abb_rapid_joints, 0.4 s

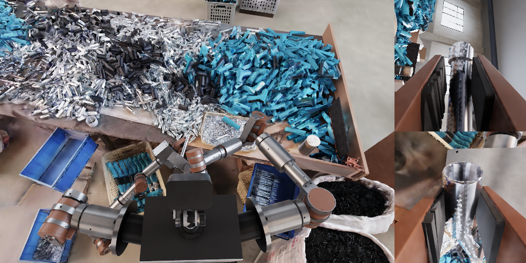R joints -11 104 22 -103 44 111 -35, 271 62 219, 49 33 -81, 42 72 55, 21. L joints -76 -92 133 -123 -32 7 -67, 393 39 205, 56 -78 29, 10 41 91, 17. Camera -149 -18 1222, 51 -1 -86, -2 -100 0
T_ROB_R: MoveAbsJ [-11.0,104.5,22.0,-103.1,44.0,110.6,-34.8], vmax, fine, tool0;
T_ROB_R: g_MoveTo 21.4;
T_ROB_L: MoveAbsJ [-75.8,-92.3,133.3,-122.9,-31.7,6.6,-67.3], vmax, fine, tool0;
T_ROB_L: g_MoveTo 17.2;

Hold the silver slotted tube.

T_ROB_R: MoveAbsJ [-9.2,101.8,18.0,-107.7,43.6,106.5,-39.9], vmax, fine, tool0;
T_ROB_R: g_MoveTo 0.0;
T_ROB_L: MoveAbsJ [-75.7,-92.4,133.3,-122.9,-31.8,6.6,-67.4], vmax, fine, tool0;
T_ROB_L: g_MoveTo 0.0;
